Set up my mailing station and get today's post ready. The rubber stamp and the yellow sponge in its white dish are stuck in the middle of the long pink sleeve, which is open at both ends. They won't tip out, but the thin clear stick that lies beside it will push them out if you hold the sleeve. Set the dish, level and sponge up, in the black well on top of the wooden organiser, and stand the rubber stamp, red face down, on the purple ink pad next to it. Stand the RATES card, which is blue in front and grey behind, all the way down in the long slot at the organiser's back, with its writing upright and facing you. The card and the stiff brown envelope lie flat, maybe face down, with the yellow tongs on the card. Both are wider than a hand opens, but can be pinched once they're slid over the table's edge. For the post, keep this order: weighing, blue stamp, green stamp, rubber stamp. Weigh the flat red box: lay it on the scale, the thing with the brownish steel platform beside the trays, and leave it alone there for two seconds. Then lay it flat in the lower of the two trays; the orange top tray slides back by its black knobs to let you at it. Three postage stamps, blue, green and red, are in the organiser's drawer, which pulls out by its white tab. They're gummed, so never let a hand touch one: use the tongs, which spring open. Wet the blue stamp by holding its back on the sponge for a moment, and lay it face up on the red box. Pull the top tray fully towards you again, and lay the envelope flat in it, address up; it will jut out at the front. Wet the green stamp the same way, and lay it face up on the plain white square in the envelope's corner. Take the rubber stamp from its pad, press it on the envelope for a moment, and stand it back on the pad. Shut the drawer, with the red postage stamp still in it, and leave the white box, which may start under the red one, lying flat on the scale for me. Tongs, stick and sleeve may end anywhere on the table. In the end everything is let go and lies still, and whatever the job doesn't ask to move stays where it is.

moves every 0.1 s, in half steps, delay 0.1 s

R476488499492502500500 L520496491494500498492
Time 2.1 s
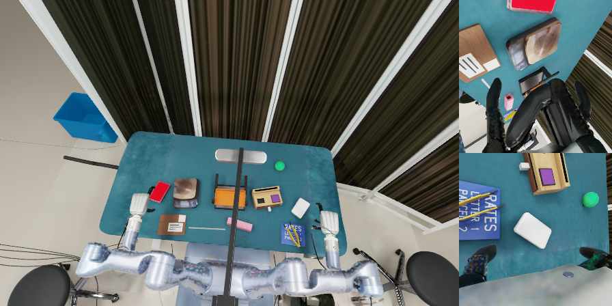C557 R614792347466578552511448585103e622722269 L405792366561566543500445584104e384723287

R454478499486502501500 L539492482488502497491
R418502499476504505491 L566528468478504493482
R396532496468506506491 L586566459471504492486
R380550499465506510491 L599582452467504488481
R386558502465506510495 L600580454467504488485
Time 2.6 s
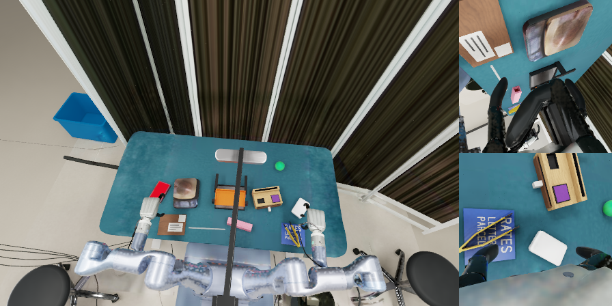C557 R596795346468587537514466593095e621719274 L420799359564570530500460592078e385723288

R382574511465506510493 L598580454469504490480
R385586520466508508495 L599580452469504490486
R367570516467508510492 L601580452467504488481
R356548510464508508494 L602578454469504488486
R359518490465506510493 L588578459473504489486
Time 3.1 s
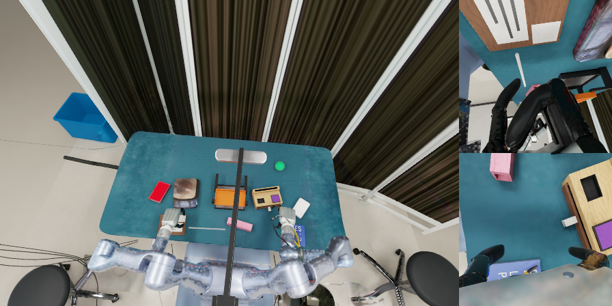C557 R566813349465593510521498598081e610742295 L444820347571570508502487599038e388736292

R372500471464506508495 L576578466475504489491
R382510473464508506493 L541546482486502495500
R383528481464508506495 L516512495
R397542488470506504494
R407550491474504503500
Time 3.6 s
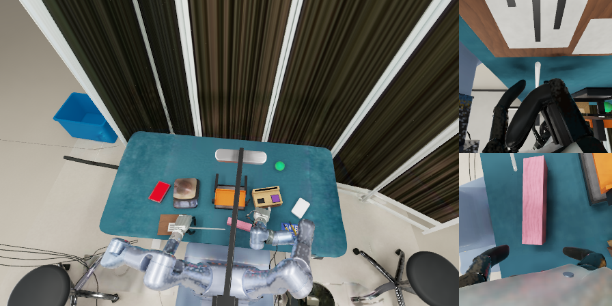C557 R535818345460590483527529592067e583755314 L457832341574567497504501600025e393745296

R448532495484500503500
R482508497e489490513
Re501488510
hold
hold
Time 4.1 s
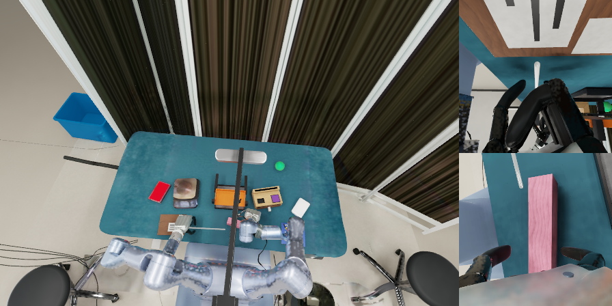C557 R526823344459588475527538589063e574756317 L457832341574567497504501600025e394746296

hold
L500506502
L500512502
L502512500
L502510498
L502508498
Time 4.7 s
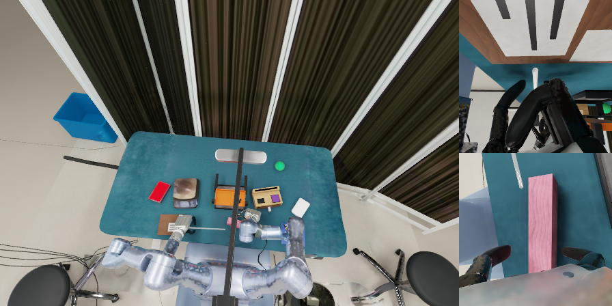C557 R526823344459588475527538589063e574756317 L456834342574567497503500600025e394747296

L502508498
L502506498
L502506496
L502506496
L502508496
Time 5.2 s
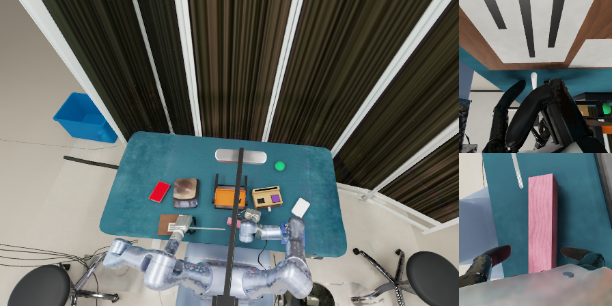C557 R526823344459588475527538589063e574756317 L456835342574567498503500600025e395748296

L500500500
L500500500500500500500
L500500498
hold
hold
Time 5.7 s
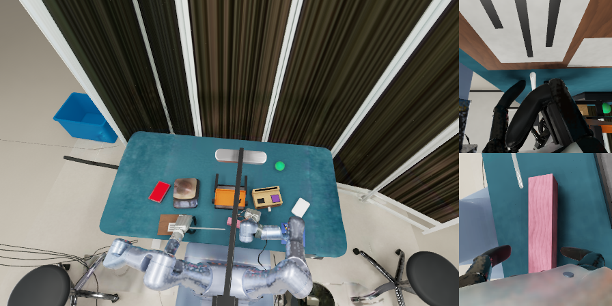C557 R526823344459588475527538589063e574756317 L456835343574567498503499600025e395748296

R500508500 L500500498500500500493
R500516500 L500500498500500500493
R500520500 L500502498
R498520498e498490508
R498516498e499486512
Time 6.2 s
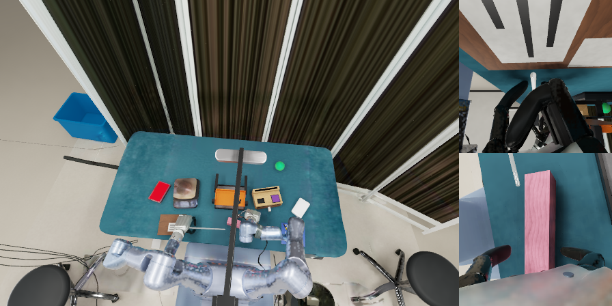C557 R526826344458588475527538589063e574757317 L456835342574567498503499600018e395748296

R502512500 L500504500498502500495
R502512502 L500506500498502500495
R500514502 L498504500
R500508500500502500460 L498504500
R498502498500500500460e497486512 L500506500
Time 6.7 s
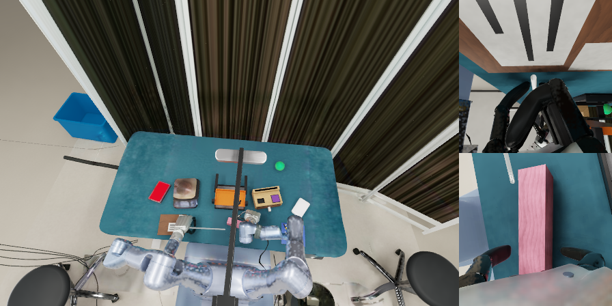C557 R526829344459588475527538589049e574755318 L456836342574567497504500600012e395748296

R500500498500500500485e497482514 L500508500500500500491
R500500498500498500486 L500508498500500500491
R500500498500500500486 L500506498
R500500500500500500486 L498506498
L498506496
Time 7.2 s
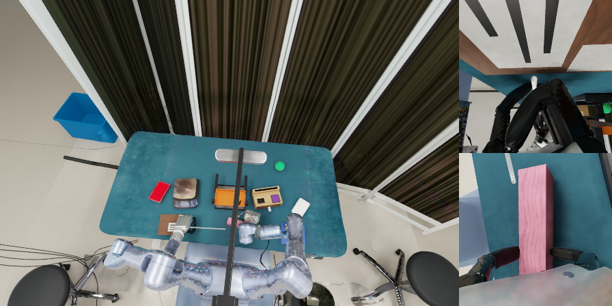C557 R526830344459588475527538589036e573753320 L457836343575566498504499600006e395748296

Re496490508 L498506496
Re496490508 L498506496
L498506496
L498506496
L498506496
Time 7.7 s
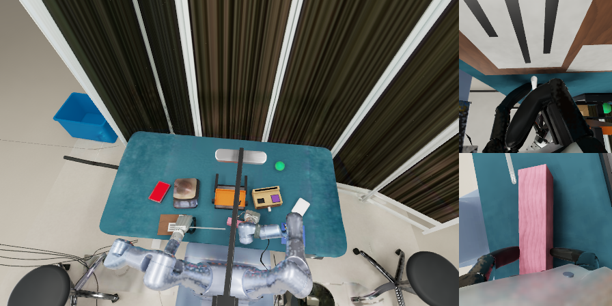C557 R526830344459588475527538589036e574752320 L457836343575566498504499600006e395747297

L498506496
L498506496
R500500502500492500490 L496494504488500503500
R500500504500482500490 L497482510478502501500
R500502506500480500490 L495482524470502500500
R502502506500480500490 L496490532464504502500
R502500504500480500490 L498494534462504502500
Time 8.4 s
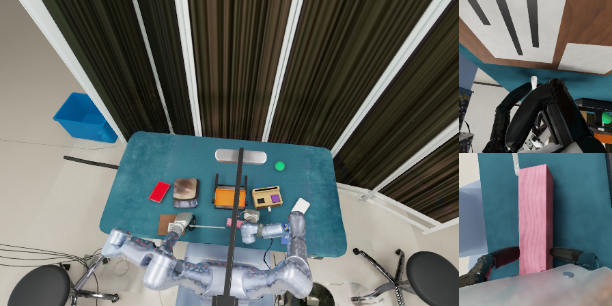C557 R526830345462588471516537591036e576750321 L456835345574566485505517598005e395738305

R500500504500480500490 L500494534464504500500
R500500502500488500490 L501494522480502499500
L503494510
hold
hold
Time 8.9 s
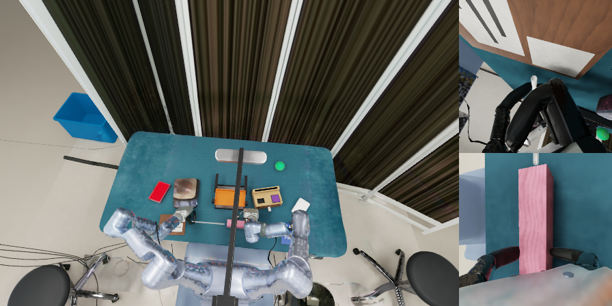C557 R526830346465588467507537593036e579747321 L455834350573562471506536593005e400725319

hold
L514498501
L526498503500496502500
L542500500
L548502495
L550500495
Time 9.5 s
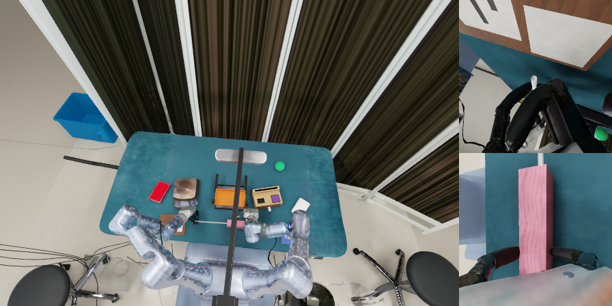C557 R526830346465588467506537593036e579747321 L461834350573563473504536593005e404726323

L550500495
L552498497
L550498497
L554498497
L554498495
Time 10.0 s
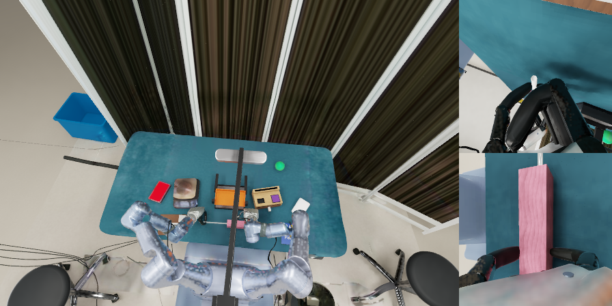C557 R526830346465588467506537593036e579747321 L472834350573563473504536593005e412731329

L554498495
L552500497
L552500497
L552498497
L550498497
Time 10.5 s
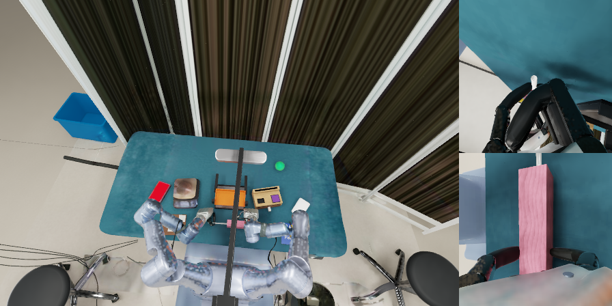C557 R526830346465588467506537593036e579747321 L485834348573563473504536593005e422735333

L548500497
L542500496
L536498496
L526500501
L522500501
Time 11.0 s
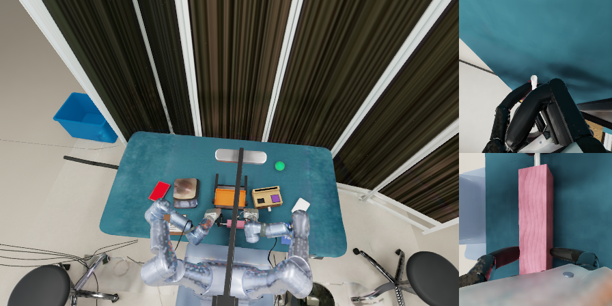C557 R526830346465588467506537593036e579747321 L495834348573563472505536593005e430738335

L500500500
L480498501
L442500505
L416500507
L400502510
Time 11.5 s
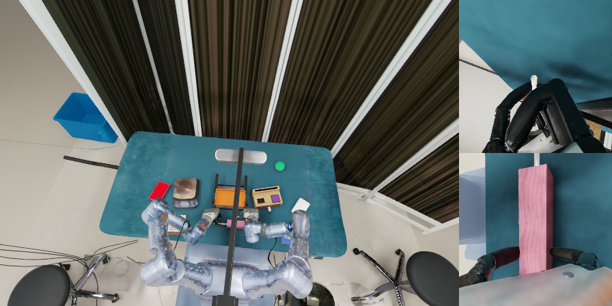C557 R526830346465588467506537593036e579747321 L489834348573562472505536593005e425736334

L404500507
L404500505
L406500505
L406500505
L404500507
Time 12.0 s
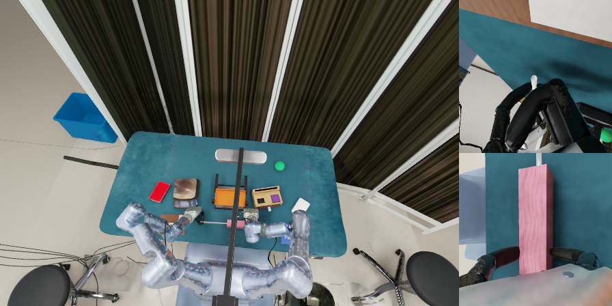C557 R526830346465588467506537593036e579747321 L465834350573562472505536593005e407728326

L440500503
L480502499
L504500498
hold
hold
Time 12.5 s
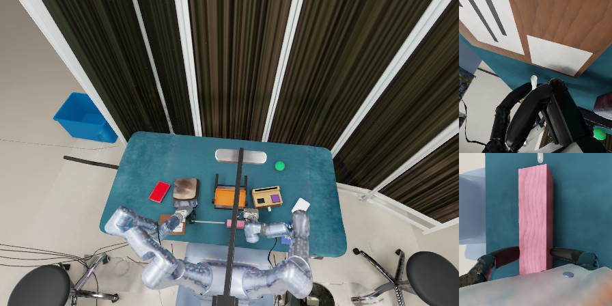C557 R526830346465588467506537593036e579747321 L455834351573563473504536593005e400724320

R500502500500500500531
R500502500500500500531
R500500500500500500515
R500500500500500500505
hold
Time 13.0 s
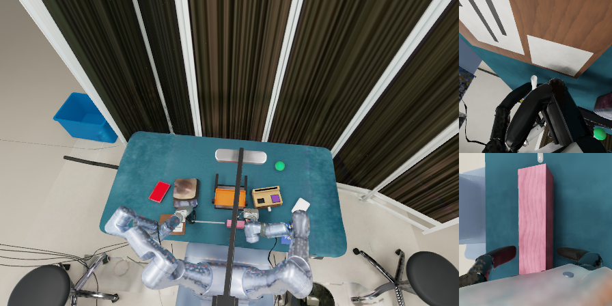C557 R526830346465588467506537593052e580747321 L455834351573563473505536593005e400725319

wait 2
R506466502 L503500488516500499500
R514432501504500502500 L505502476532500498500
R555432509518502501500 L506504464540498498500
R591448509526502503500 L502504464544496498500
R615468518528500500500 L502508472532496498514
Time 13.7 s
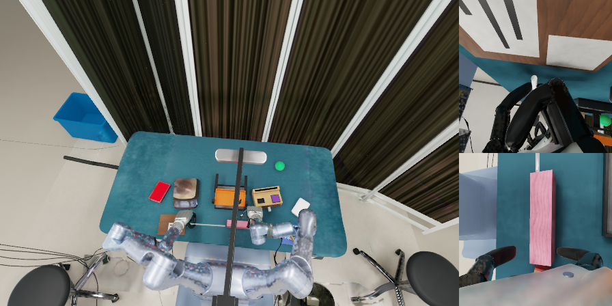C557 R533818346464589474505530595052e587742319 L456834346574566488505513599005e395738308

R618476527530500502500 L501514482520498501506
R623478523532500502500 L500502494510500501513
R629478515532500500500 L498494496502500500517
R624460499530500500500 L496492502500500500508
R618444489530500500500 L496498500
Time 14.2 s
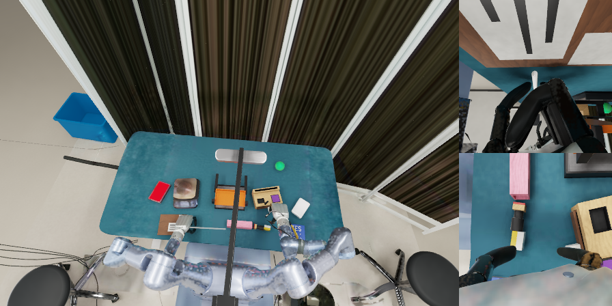C557 R563811352461592501506502600052e613731296 L457835343575566497504500600013e395747297

R614444492532498500500
R614452494530498500500
R618458497530498498500e507448417
R618460503530498496500
R618464503530496494500
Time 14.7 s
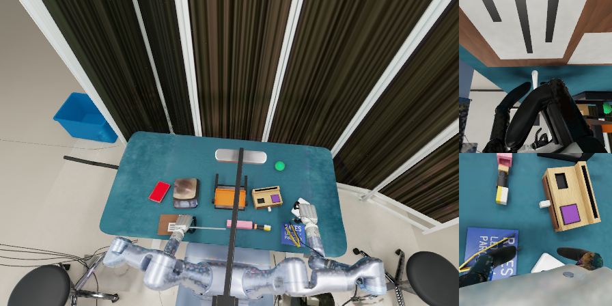C557 R595796352456585529508471595052e622716269 L457835342575567497504500600014e395747297

R618462505532498496500
R568478504520498495500
R516494501506498496500
R494498502
hold
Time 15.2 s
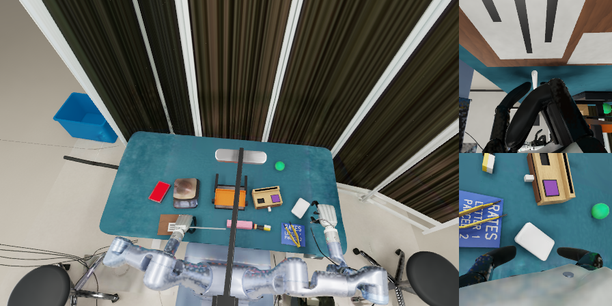C557 R611792352457581540506458591052e622716263 L457835343574567497504500600014e394746297

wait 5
R476492495496502502500 L482468507504500502500
R454486493490502505500 L467436516508500504500
R423520484482504507496 L436426532516498505500
R403556479478506509500 L416430539522498507500
R382572477477506515495 L404432541523500511500
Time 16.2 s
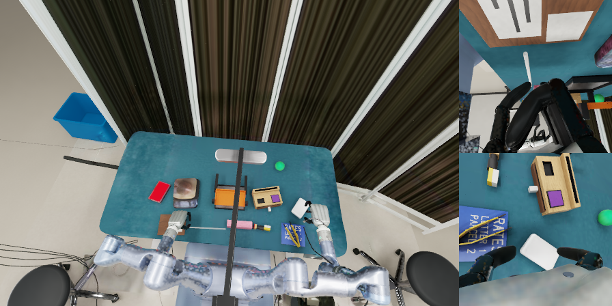C557 R599793351457583535508465593052e621716264 L448823347573568503503492600014e390736296

R385570478477506515500 L408434539523502511500
R383568479477508515495 L406434541523500511500
R385568478477508513500 L408434541523500509500
R381568477477508515494 L408432543525500511500
R383568479477506515500 L408432541523500511500
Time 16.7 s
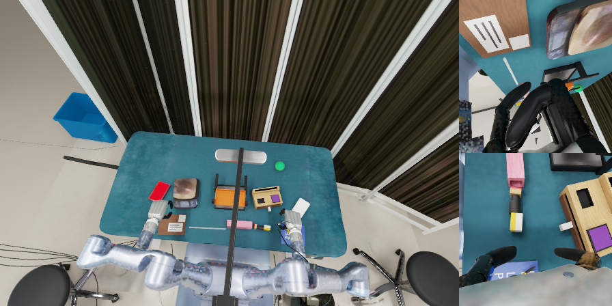C557 R570812346451585520516486598046e618739269 L424805358568571518504473596014e385720292

R395570480481506513500 L408432541523500509500
R413572483482506509500 L408432541523500511500
R451544489490502505500 L447460523514500507500
R484512495 L484486507504500504500
hold
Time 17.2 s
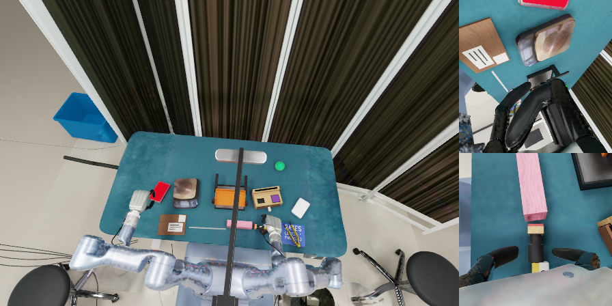C557 R550826342445583511520500598042e606759276 L406791366563571529506458590014e384712290

hold
hold
hold
R500520500
R500540500500498500500
R498540498
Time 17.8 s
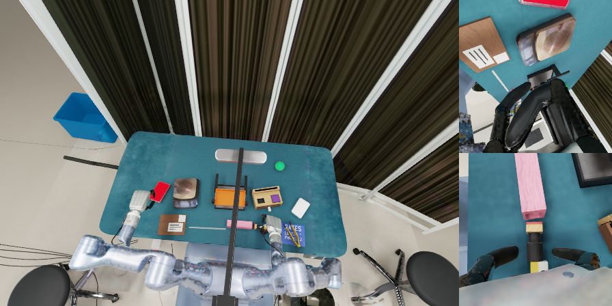C557 R550828342445583512520499598042e606759276 L406791366564572529506458591014e385711290

R498528498
R496514500500498500461
R496506498498498500461
R498500498500498500484
R498500498500498500484
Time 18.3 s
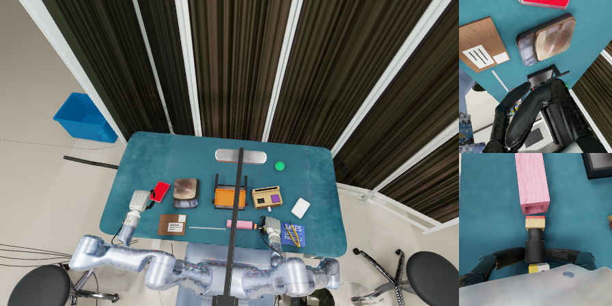C557 R550833342445583511519500598022e605760276 L406791366564572529506458591014e385711290

R500500500500500500484
hold
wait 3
R500464502
R500426502500498498490
R511430519505492484490
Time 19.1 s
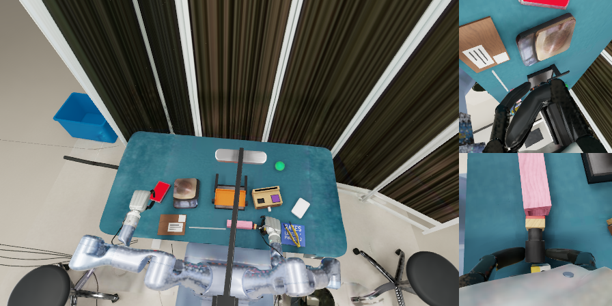C557 R549826342446584510517500598022e605759278 L406791366564572529506458591014e385711290

R520456531508488469490
R520472539512484461490
R518476543512482457490
R519478545512482455490
R519480545514482457490
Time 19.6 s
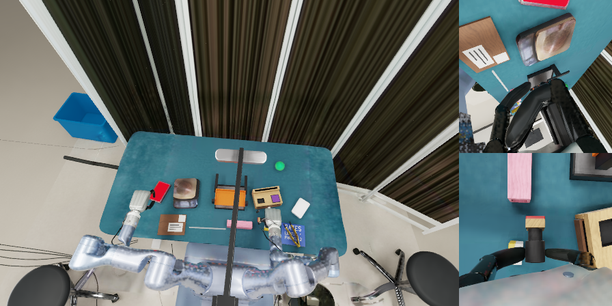C557 R555818351475596511502489599022e605757287 L406791366564572529506458591014e385711290

R518480543514480455490
R518480543512480455490
R516480543512480457490
R520480543512480455490
R522480543513480453490
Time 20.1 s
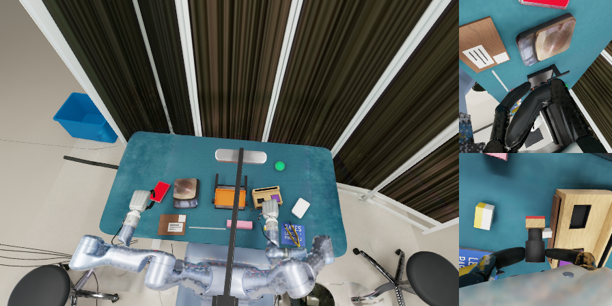C557 R560814362513597520477483596022e601755298 L406791366564572529506458591014e385711290

R523480545513480453490
R523480545512480455490
R521480545512480455490
R520480543513480453490
R518480543513478453490
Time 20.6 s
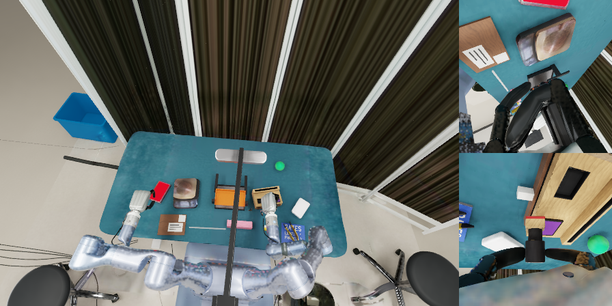C557 R567809373547581536454487588022e598750306 L406791366564572529506458591014e385711290

R518482543512478455490
R520482543512480455490
R514512529508486467490
R507540518505492482490
R496546504500494492490
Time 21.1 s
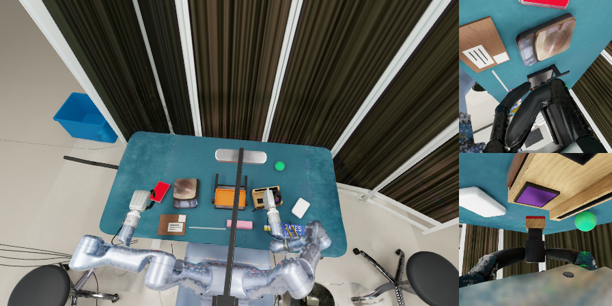C557 R572808383565557551439499579022e596748310 L406791366564572529506458591014e385711290

R496534498
R496516498500500500528
R496506498500500500528
R498502500500500502515
R500500500500500502505
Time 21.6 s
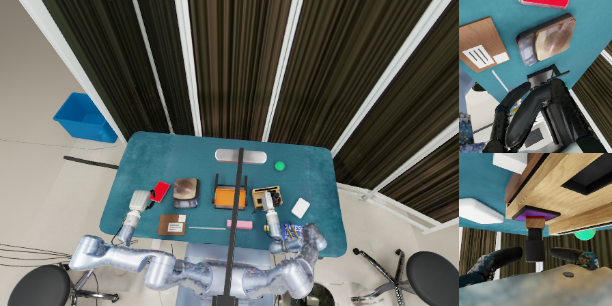C557 R572813383565555552438500578036e594752309 L406791366564572529506458591014e385711290

hold
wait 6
R500464498
R500430496500498500500
R495446476498486500505
R487482453494474498505
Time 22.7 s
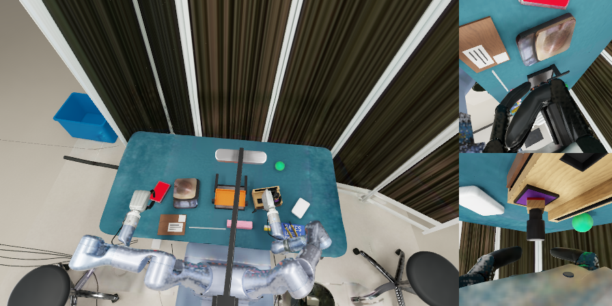C557 R571805381563556553436500577037e598747310 L406791366564571529506458591014e385711290

R480522425490464499507
R473542411488456499506
R471552404486452497507
R473548407488452497506
R473548407488452499507
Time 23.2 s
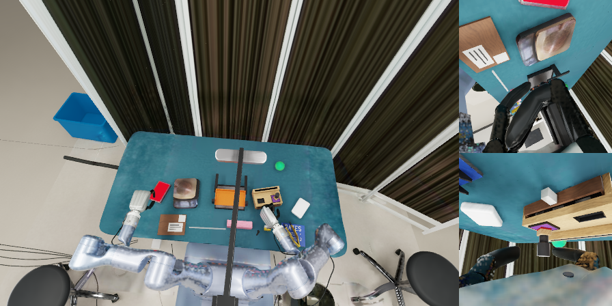C557 R564812361541562566413505549042e605741305 L406791366564571529506458591014e385711290

R473548405488452499506
R475552417490458499506
R478556429492464498505
R486534461496480498505
R493510488498494500500
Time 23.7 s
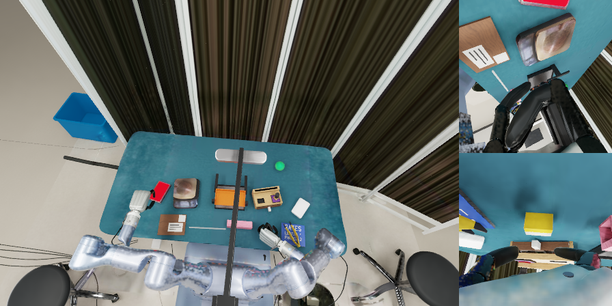C557 R558825341517569571401509514046e606744302 L406791366564571529506458591014e385711290

hold
hold
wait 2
R498518500
R500538500
R500538498
